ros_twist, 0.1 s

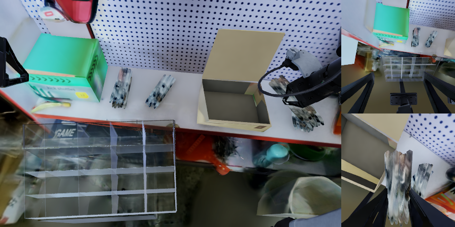R 350 -359 127, 28 3 -96, 39 -92 8, 39. L 279 275 312, 45 0 -89, 1 -100 1, 98. Camera 56 -3 550, 51 -4 -86, -5 -100 2

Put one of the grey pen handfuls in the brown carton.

right_twist: {linear: {x: 0.022, y: 0.182, z: -0.016}, angular: {x: -0.23, y: -0.21, z: 1.25}}
right_gripper: {position: 0.034}
left_twist: {linear: {x: 0.000, y: 0.000, z: 0.000}, angular: {x: 0.00, y: 0.00, z: 0.00}}
left_gripper: {position: 0.098}
